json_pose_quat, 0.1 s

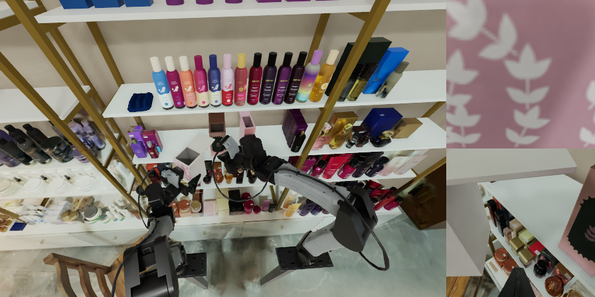R 338 67 157, 55 71 -44, 79 -61 0, 0. L 310 197 105, 80 -61 -1, -61 -80 2, 83. Camera -124 72 735, 66 -3 -75, -6 -100 -2
{"right": {"position": [0.338, 0.067, 0.157], "rotation": [0.235, -0.760, -0.375, -0.476], "gripper": 0.000}, "left": {"position": [0.310, 0.197, 0.105], "rotation": [0.231, 0.674, -0.221, 0.666], "gripper": 0.083}}

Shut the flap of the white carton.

{"right": {"position": [0.342, 0.072, 0.156], "rotation": [0.236, -0.761, -0.375, -0.475]}, "left": {"position": [0.310, 0.198, 0.103], "rotation": [0.230, 0.678, -0.217, 0.664], "gripper": 0.069}}
